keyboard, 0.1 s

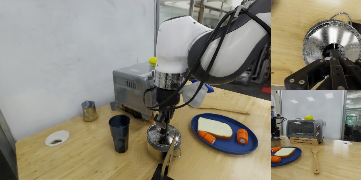R 97 316 364, -1 100 -1, -59 -1 -81, 2. Camera 415, -1 41 91, 100 2 0

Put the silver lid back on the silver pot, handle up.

> f1 x2
